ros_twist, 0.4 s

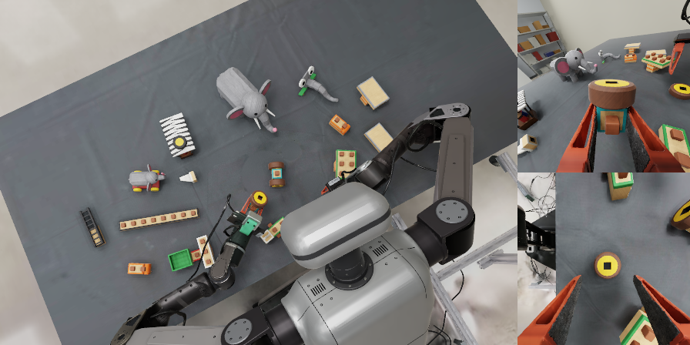R 181 -135 68, 0 36 -93, 100 2 1, 71. L 289 77 118, 57 -77 -28, -82 -53 -21, 31. Camera 151 139 1281, 18 -10 -98, -49 -87 0

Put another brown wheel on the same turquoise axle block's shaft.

right_twist: {linear: {x: 0.001, y: 0.002, z: -0.008}, angular: {x: 0.00, y: 0.00, z: 0.00}}
right_gripper: {position: 0.071}
left_twist: {linear: {x: 0.000, y: 0.000, z: 0.000}, angular: {x: 0.00, y: 0.00, z: 0.00}}
left_gripper: {position: 0.019}
